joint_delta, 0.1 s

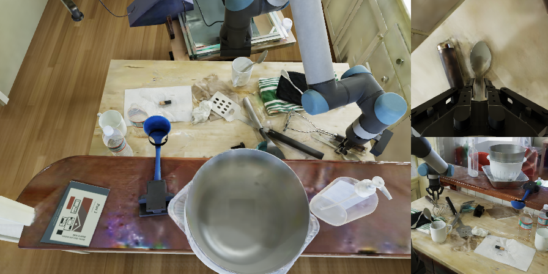R joints -158 -53 90 -125 -91 -30, 567 365 28, -3 -3 -100, 78 -62 0, 19. Camera 989 -115 935, -45 -1 -89, -2 100 0

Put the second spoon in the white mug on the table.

R500503502495501500499
